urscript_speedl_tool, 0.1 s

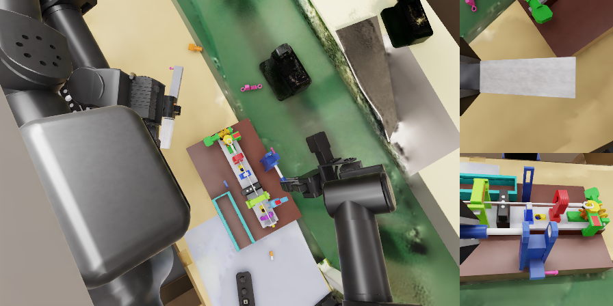R 169 802 51, -55 84 1, 77 50 39, 16. L -174 769 265, 6 97 22, -99 3 12, 26. Camera 973, 0 98 18, 100 0 0

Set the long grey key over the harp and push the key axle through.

speedl(in_tool([0.000, 0.000, 0.000, 0.00, 0.00, 0.00]), a=5) # right
rq_move(254) # right
speedl(in_tool([0.113, -0.191, -0.023, 0.18, -0.05, 0.76]), a=5) # left
rq_move(223) # left
